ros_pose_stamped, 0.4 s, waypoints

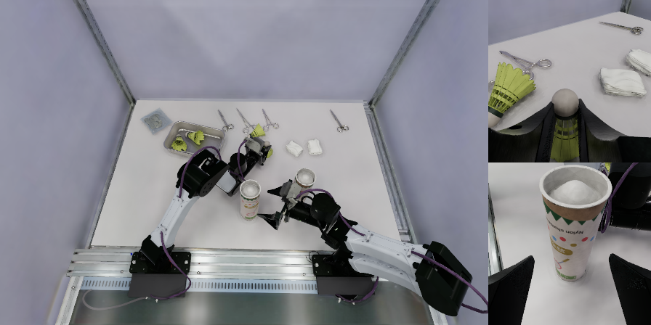R 166 -45 150, 39 91 -12, 92 -39 3, 84. L 465 -63 54, 78 -62 11, -62 -79 0, 20. Camera -171 16 963, 52 1 -86, 1 -100 -1
right_pose: {position: {x: 0.1659, y: -0.0445, z: 0.1501}, orientation: {x: -0.618, y: -0.420, z: -0.562, w: 0.356}}
right_gripper: {position: 0.0836}
left_pose: {position: {x: 0.4648, y: -0.0634, z: 0.0545}, orientation: {x: 0.631, y: -0.219, z: 0.704, w: 0.244}}
left_gripper: {position: 0.0202}

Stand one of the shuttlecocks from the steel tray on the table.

right_pose: {position: {x: 0.1660, y: -0.0447, z: 0.1500}, orientation: {x: -0.618, y: -0.420, z: -0.561, w: 0.356}}
right_gripper: {position: 0.0837}
left_pose: {position: {x: 0.4657, y: -0.0624, z: 0.0579}, orientation: {x: 0.627, y: -0.218, z: 0.707, w: 0.243}}
left_gripper: {position: 0.0241}
